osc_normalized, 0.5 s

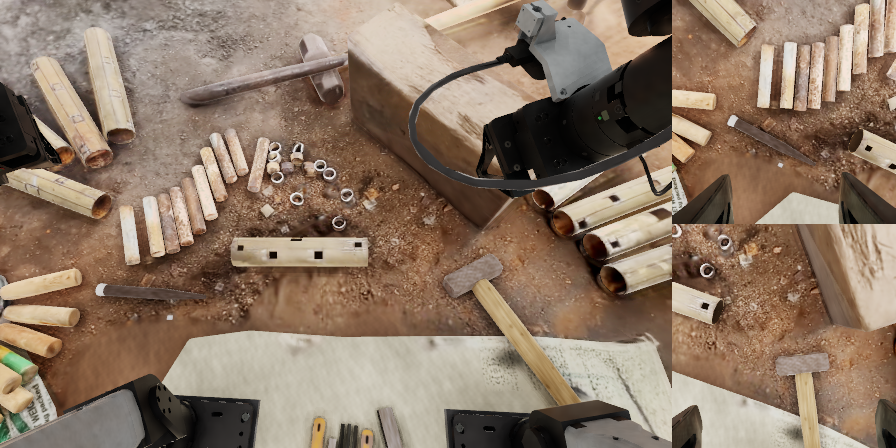R 274 -163 338, 33 14 -93, 39 -92 0, 84. L 251 357 334, 32 18 -93, 47 -88 -2, 52. Camera 43 13 646, 44 3 -90, 5 -100 -2

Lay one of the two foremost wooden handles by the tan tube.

[0.015, 0.367, -0.254, -0.061, 0.099, 0.413, -0.70, -0.053, 0.262, -0.264, -0.090, 0.091, 0.484, -0.05]
